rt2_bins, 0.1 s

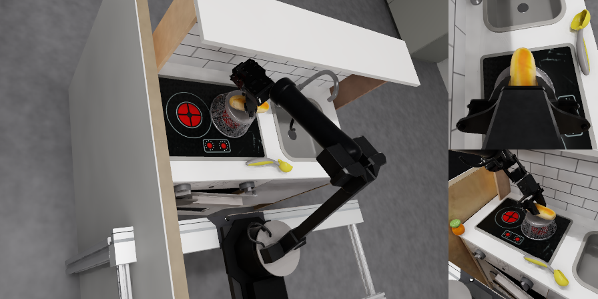R 333 -21 93, 0 -60 -80, -99 13 -10, 31. Camera 1 500 697, 28 -55 -79, -19 -84 52

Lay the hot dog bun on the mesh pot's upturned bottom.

0 128 128 126 128 128 128 255
